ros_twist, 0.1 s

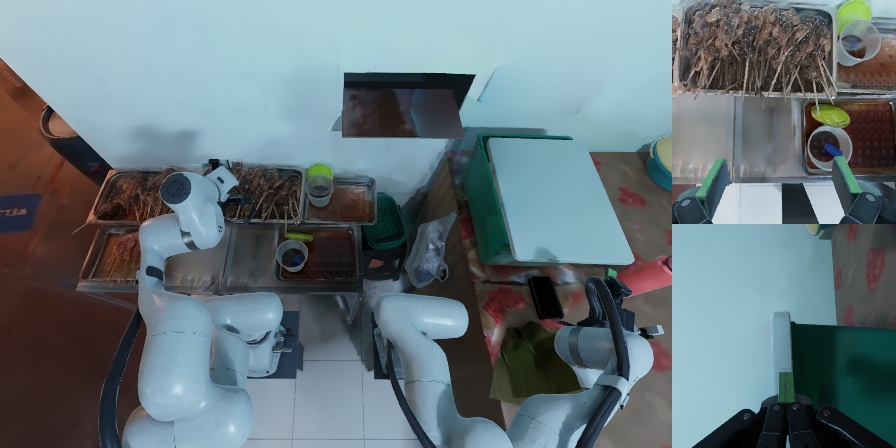R 113 -826 259, 89 -45 -1, -1 0 -100, 1. L 344 315 272, 44 -1 -90, 2 -100 2, 91. Camera -172 -19 1125, 46 0 -89, 0 -100 0

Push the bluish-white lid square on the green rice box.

right_twist: {linear: {x: 0.046, y: -0.001, z: -0.002}, angular: {x: 0.00, y: 0.00, z: 0.00}}
right_gripper: {position: 0.000}
left_twist: {linear: {x: 0.000, y: 0.000, z: 0.000}, angular: {x: 0.00, y: 0.00, z: 0.00}}
left_gripper: {position: 0.091}
